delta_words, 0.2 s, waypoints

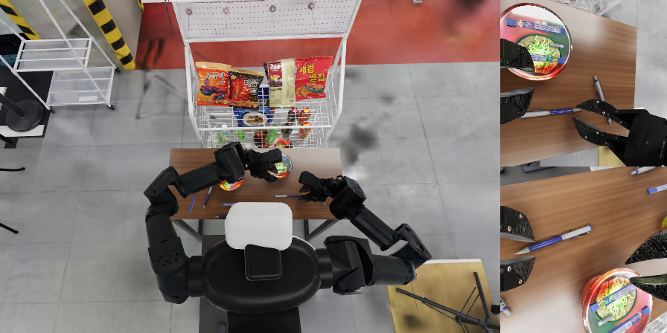R 220 1298 353, -41 90 15, 33 0 94, 20. L 105 1236 421, 55 83 1, 2 0 -100, 21. Camera 1354, -1 94 35, 100 1 0

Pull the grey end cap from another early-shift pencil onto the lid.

R right 37 up 4 near 4 cw 18 open 1 L left 18 up 8 near 41 tipaway 0 open 1
